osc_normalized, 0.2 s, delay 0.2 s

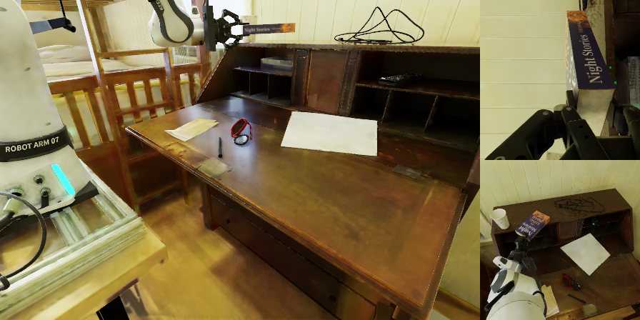R 726 57 298, 87 -48 1, 1 0 -100, 33. Camera -37 -623 299, 63 61 -49, 68 -73 -3

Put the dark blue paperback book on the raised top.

[0.106, -0.046, -0.020, 0.000, 0.001, 0.017, 0.99]
